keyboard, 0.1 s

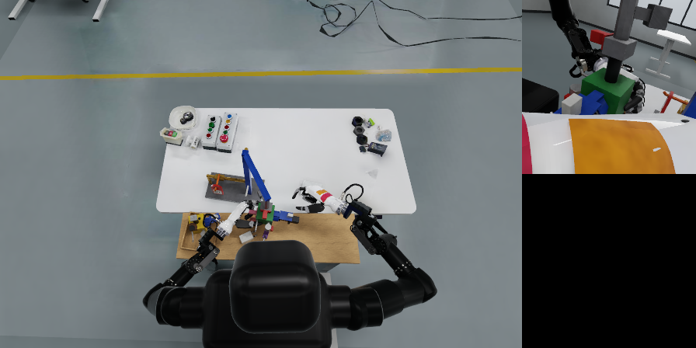R 126 1018 378, -94 20 -26, -31 -24 92, 30, tips -71 111 181, -80 170 200, -69 120 144, -87 119 134, -108 124 126. L -4 1079 347, 97 -16 -18, 18 -2 98, 64, tips -1 129 174, 1 212 181, 17 144 132, 32 153 122, 53 161 116. Camera 1237, 0 90 44, 100 1 0

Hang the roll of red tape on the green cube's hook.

R> a13 r2 s3 k1 q1 l2 z6 L> x15
